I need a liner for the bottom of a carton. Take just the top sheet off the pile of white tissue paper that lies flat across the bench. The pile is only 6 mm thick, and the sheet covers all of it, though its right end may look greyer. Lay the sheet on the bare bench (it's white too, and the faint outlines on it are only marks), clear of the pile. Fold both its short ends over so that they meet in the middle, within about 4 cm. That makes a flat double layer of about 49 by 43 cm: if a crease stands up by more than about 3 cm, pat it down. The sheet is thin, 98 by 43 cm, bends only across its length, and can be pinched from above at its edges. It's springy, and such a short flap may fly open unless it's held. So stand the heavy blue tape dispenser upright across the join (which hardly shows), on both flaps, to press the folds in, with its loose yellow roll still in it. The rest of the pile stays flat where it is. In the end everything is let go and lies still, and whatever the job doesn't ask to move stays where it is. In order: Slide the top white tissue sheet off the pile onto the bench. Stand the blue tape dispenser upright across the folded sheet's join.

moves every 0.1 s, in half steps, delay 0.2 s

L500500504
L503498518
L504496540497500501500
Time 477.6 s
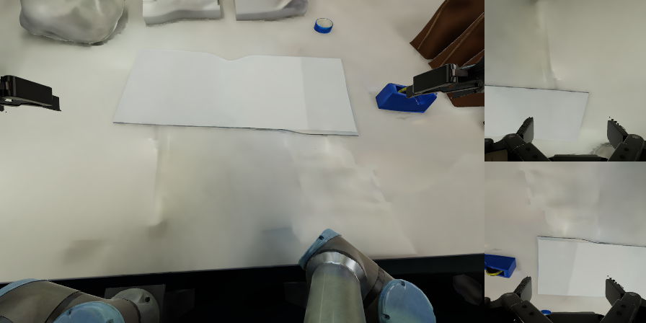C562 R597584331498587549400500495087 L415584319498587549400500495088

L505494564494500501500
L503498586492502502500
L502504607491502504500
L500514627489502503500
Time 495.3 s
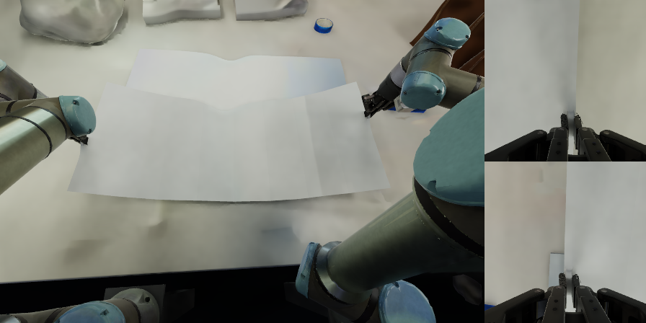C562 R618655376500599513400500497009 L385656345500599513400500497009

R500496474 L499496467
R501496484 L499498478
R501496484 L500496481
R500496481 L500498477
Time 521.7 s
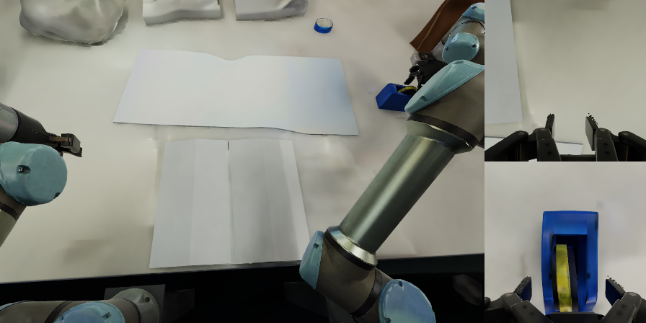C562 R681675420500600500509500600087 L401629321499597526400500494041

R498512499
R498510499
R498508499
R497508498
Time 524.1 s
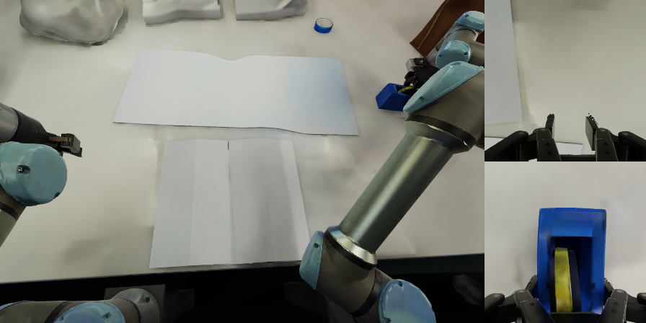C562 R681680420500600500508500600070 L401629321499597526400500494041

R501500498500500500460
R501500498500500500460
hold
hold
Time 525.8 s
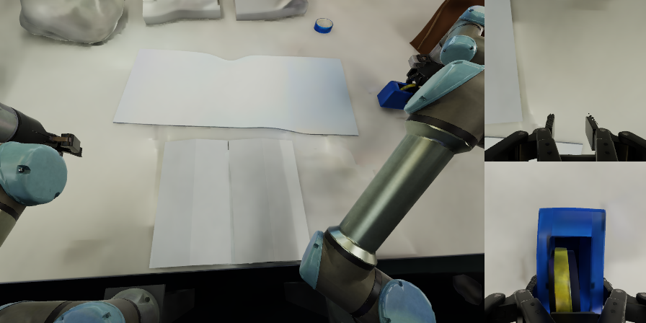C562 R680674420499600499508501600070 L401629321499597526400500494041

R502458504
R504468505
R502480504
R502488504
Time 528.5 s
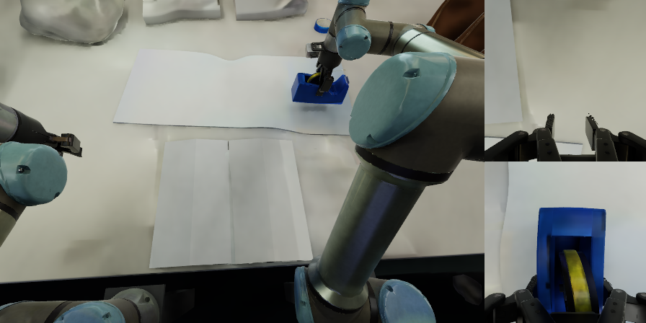C562 R563661403500600500503500600070 L401629321499597526400500494041

R301508316501496498490
R319508328
R361508330
R374514308500498500490
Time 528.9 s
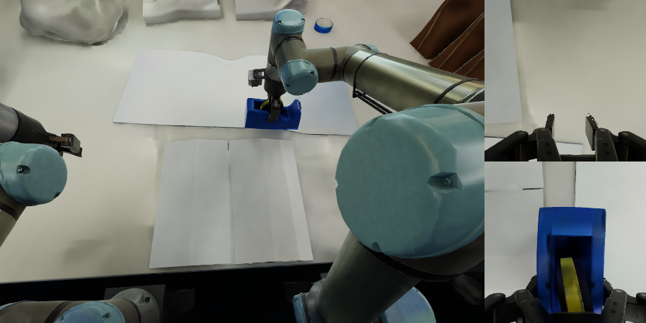C562 R526662372500600500499500600070 L401629321499597526400500494041

R387516325
R422514344500496500490
R436518341
R430522297500496500490
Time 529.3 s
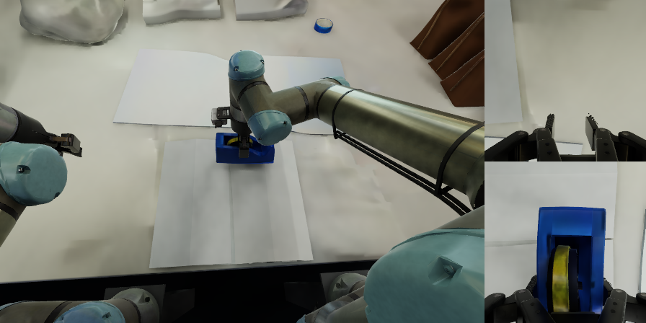C562 R509664345500600500498500600070 L401629321499597526400500494041

R460516355
R479512412
R493508463
R498504492
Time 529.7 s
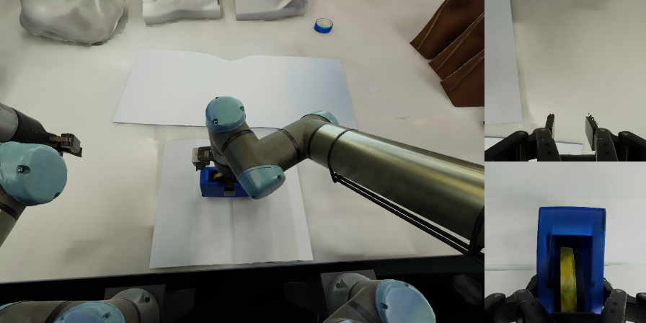C562 R499667315500600500497500600070 L401629321499597526400500494041

hold
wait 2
R500510500
R500516500
R500522500
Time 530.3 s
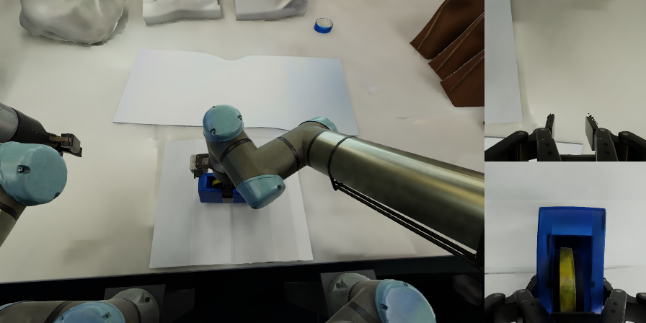C562 R499667314500600501497499600070 L401629321499597526400500494041

R500520500
R501520498
R501516498
R501516498
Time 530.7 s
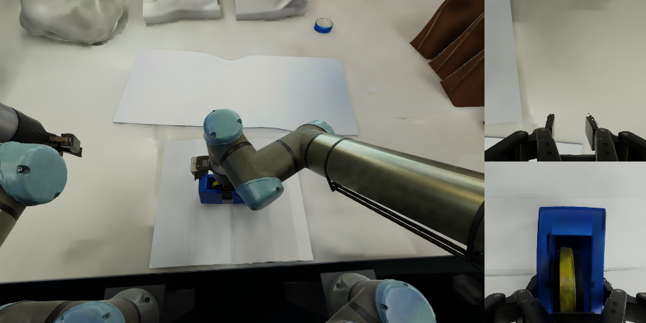C562 R499671314500600501497499600070 L401629321499597526400500494041

R500514500
R501514498
R500510500
R501510498
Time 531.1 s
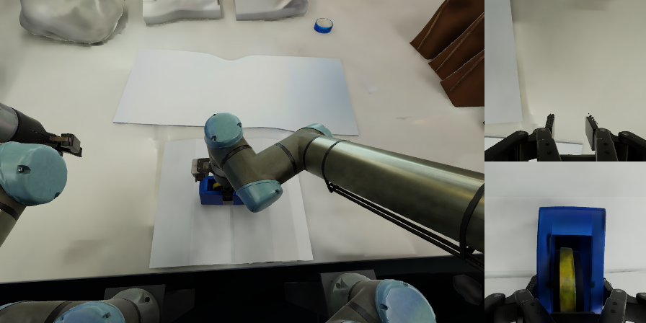C562 R499673314500600501497499600070 L401629321499597526400500494041

R500510500
R501510498
R500508500
R501508498
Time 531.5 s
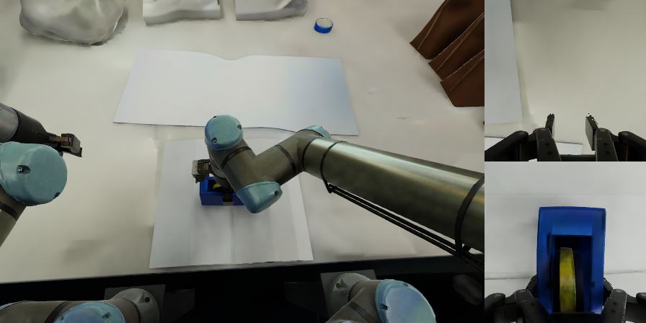C562 R499675314500600501497499600070 L401629321499597526400500494041

R500508500
R501508498
R500508500
R501508498
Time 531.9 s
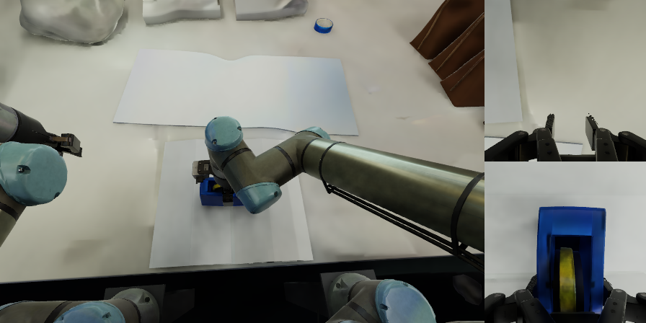C562 R499676314500600501497499600070 L401629321499597526400500494041

R500508500
R501506498
R500506500
R501506498
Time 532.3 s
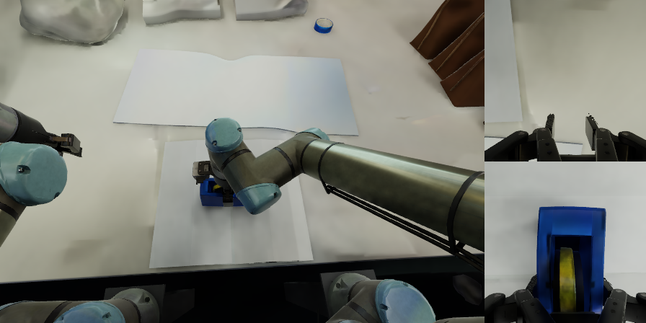C562 R499677314500600501497499600070 L401629321499597526400500494041

R500508500
R501506498
hold
hold
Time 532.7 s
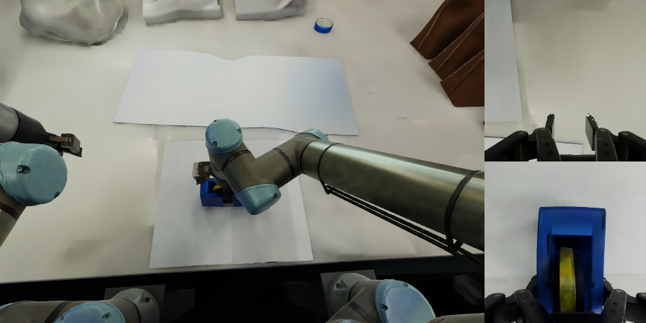C562 R499678314500600501497499600070 L401629321499597526400500494041

hold
hold
R500500500498498499518
R500500500498498499518
R500500500500498500518
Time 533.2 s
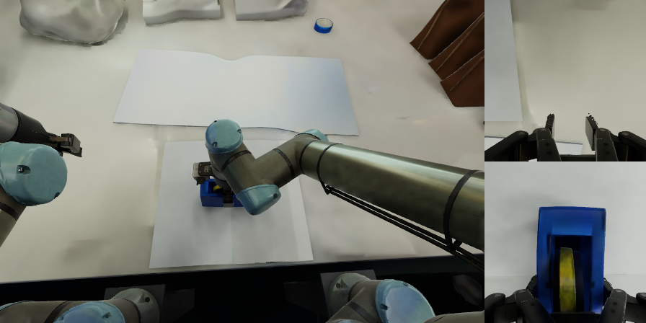C562 R499678314500600500496500600070 L401629321499597526400500494041

R500500500500500500514
hold
hold
hold
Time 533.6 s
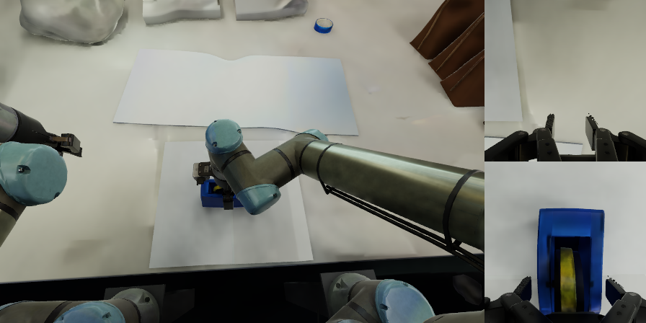C562 R499678314500600500496500600088 L401629321499597526400500494041

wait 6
R500488500
R500476500
R500466500
R500466500
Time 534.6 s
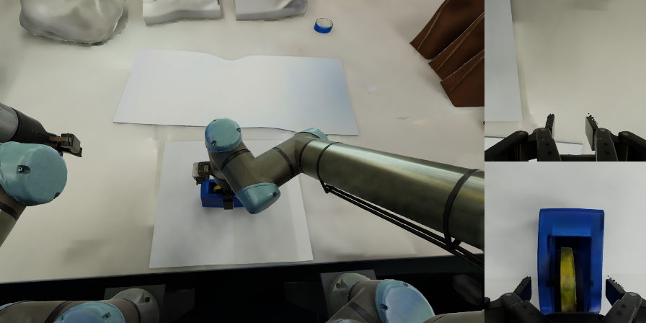C562 R499676314501600500496500600088 L401629321499597526400500494041

R500466500
R499466502
R499466502
R499464502
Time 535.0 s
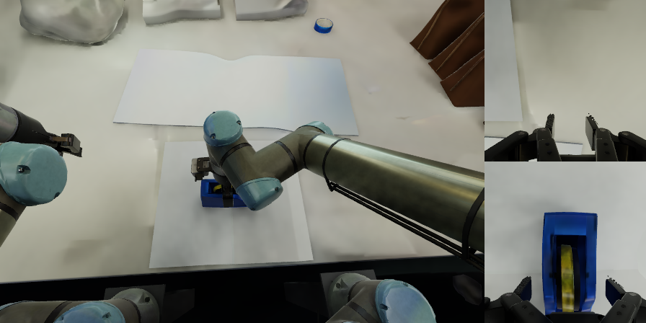C562 R499670314501600500496500600088 L401629321499597526400500494041

R500474500
R500474500
R500474500
R500466500
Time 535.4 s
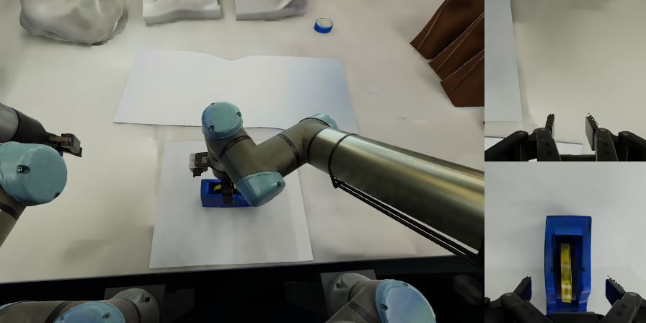C562 R499665314501600500496500600088 L401629321499597526400500494041

R500466500
R500464500
R499464502
R499466502
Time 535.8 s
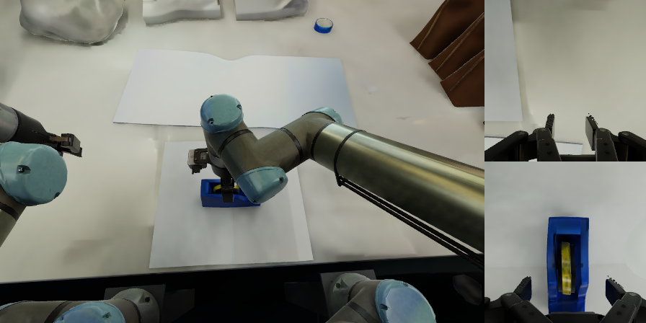C562 R499659314501600500496500600088 L401629321499597526400500494041

R500466500
R500476500
R500486500
hold
